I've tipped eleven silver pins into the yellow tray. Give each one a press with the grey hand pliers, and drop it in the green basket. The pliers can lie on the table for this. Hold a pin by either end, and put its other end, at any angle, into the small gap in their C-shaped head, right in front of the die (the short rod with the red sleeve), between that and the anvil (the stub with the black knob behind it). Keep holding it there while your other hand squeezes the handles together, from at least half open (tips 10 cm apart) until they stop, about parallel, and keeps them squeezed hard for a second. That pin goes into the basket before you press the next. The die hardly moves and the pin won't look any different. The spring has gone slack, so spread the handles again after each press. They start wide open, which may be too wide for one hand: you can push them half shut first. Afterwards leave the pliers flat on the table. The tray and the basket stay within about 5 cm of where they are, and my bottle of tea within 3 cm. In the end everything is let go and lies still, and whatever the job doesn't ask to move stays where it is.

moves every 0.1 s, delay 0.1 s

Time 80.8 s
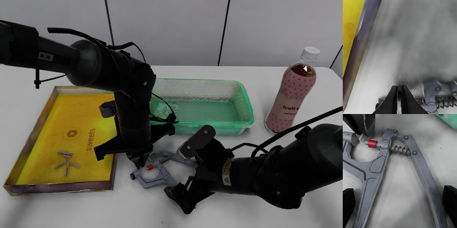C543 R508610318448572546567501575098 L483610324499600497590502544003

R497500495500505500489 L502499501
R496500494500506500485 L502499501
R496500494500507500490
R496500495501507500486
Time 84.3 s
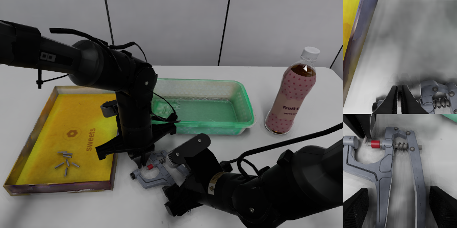C543 R505610314457572554579500562067 L484610325500600498590501545003

hold
hold
R501495499 L501486503502498499498
R501488499 L503473507503496498498
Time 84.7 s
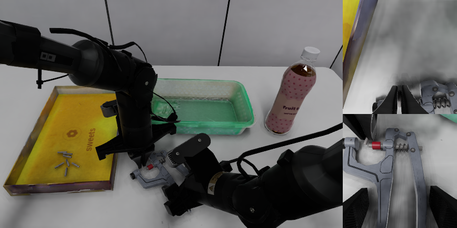C543 R505610315456572555579501562067 L484610325500600498589501545003

R502487498 L505461511505493496498
R504491496 L505453512506491495498
R505494495 L504454512506490494498
R505498495498502498500 L507465521506490494498
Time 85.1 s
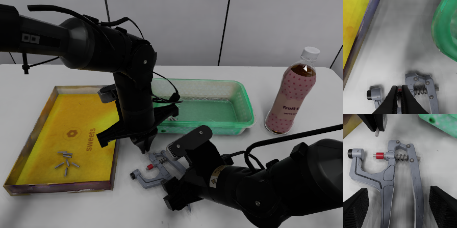C543 R504604315455570556578500562067 L487597329505600505585493552003

R506501494498504498500 L510475530506489494498
R507504493498506498500 L512482537506489494498
R506505493498505498500 L507492526503492496498
R505505495498503498460 L506498526502492497498
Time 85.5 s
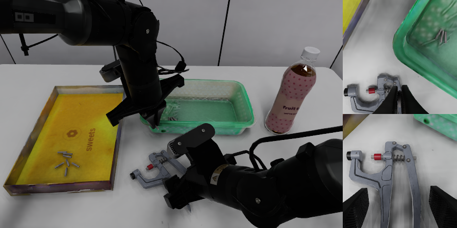C543 R506604314459571557582501558067 L492590340511598514579482559003

R504504496499502499460 L508501530502492496498
R503504496499502499460 L512500538504490495498
R503504496499502499472 L509500529503492496498
R504505496499502499485 L508505529503491496498
